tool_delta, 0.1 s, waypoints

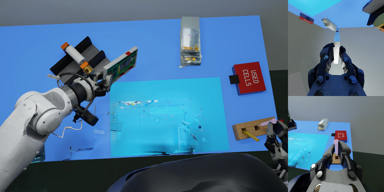R 406 850 130, -19 19 96, 98 1 19, 9. L -114 804 269, 61 56 57, -77 25 58, 14. Camera 1005, 0 97 25, 100 0 0

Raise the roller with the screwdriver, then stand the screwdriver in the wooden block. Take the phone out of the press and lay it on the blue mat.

R495501499500499499491 L500500500500500500486
